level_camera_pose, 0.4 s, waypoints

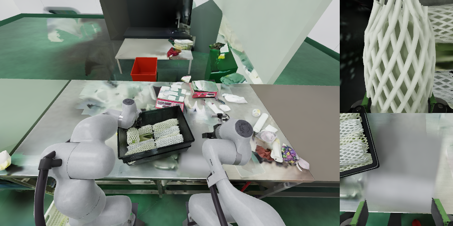R 272 709 449, -3 89 46, 100 1 4, 88. L -278 909 620, -12 99 6, 96 10 27, 68. Camera 1099, 2 74 67, 100 -2 0
R568677362497589546600501504088 L431727405488599506596510527068

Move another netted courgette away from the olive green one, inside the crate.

L431728406489599507596509527027
